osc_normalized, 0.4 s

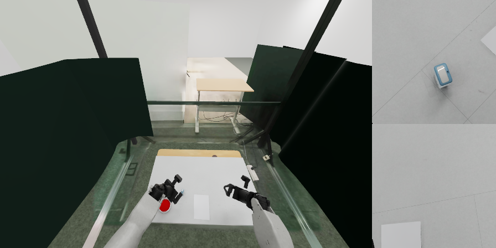R 511 -214 156, 63 32 -71, -12 -86 -50, 89. L 528 126 116, 41 -42 -81, -72 -69 -1, 89. Base. Camera 155 60 950, 79 0 -62, 0 -100 -1

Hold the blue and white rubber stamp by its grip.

[-0.037, 0.081, -0.012, 0.096, 0.025, -0.005, -0.99, -0.023, -0.057, -0.037, 0.005, 0.032, -0.078, -0.98, 0.000, 0.000, 0.000]
